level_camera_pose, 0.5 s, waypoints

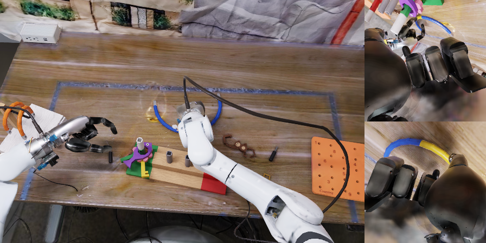R 12 1073 619, 0 100 0, -7 0 -100, 32, tips -2 -140 244, -2 -183 244, 9 -146 145, 33 -145 138, 48 -147 128. L -210 930 494, 85 49 -17, 20 -1 98, 41, tips -40 144 233, -39 195 233, -13 155 133, 7 158 128, 24 168 121. Camera 1105, 0 86 52, 100 0 0
R503768405500600500493500400032t500500500i500500500m500500500r500500500l500500500 L448732374585549483520499598041t500500500i500500500m500500500r500500500l500500500

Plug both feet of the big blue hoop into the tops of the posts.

R503775404499600499493499400035 L448733374585549483520499598044t500501500
